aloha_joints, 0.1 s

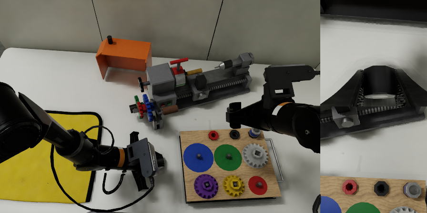R joints 12 66 -43 1 35 0, 300 -246 212, 57 14 -81, 17 -98 -5, 92. L joints -44 124 -39 36 -42 -4, 228 -36 17, 20 -75 -63, -97 -26 0, 24. Camera 6 -54 708, 51 3 -86, 6 -100 0
[-0.773, 2.172, -0.687, 0.623, -0.733, -0.078, 0.24, 0.204, 1.151, -0.753, 0.015, 0.607, -0.004, 0.92]

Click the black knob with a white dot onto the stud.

[-0.773, 2.172, -0.687, 0.622, -0.733, -0.074, 0.00, 0.204, 1.151, -0.753, 0.015, 0.607, -0.004, 0.93]
